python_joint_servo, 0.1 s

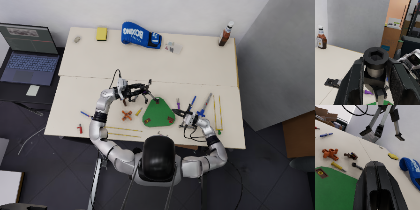R joints -26 -58 31 1 39 -36 40, 285 -67 168, 32 94 7, 81 -31 49, 0. L joints -60 63 -28 19 -80 21 -60, 349 96 289, 27 -96 9, -95 -26 15, 24. Camera -13 14 1079, 33 1 -94, 6 -100 1
right.servo_j([-0.453, -1.016, 0.543, 0.020, 0.684, -0.624, 0.696])
right.gripper.move(0.000)
left.servo_j([-1.041, 1.098, -0.497, 0.327, -1.397, 0.359, -1.056])
left.gripper.move(0.024)

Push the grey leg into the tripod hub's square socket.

right.servo_j([-0.333, -1.068, 0.528, -0.176, 0.591, -0.517, 0.440])
left.servo_j([-0.961, 1.132, -0.424, 0.181, -1.453, 0.334, -0.769])
left.gripper.move(0.000)
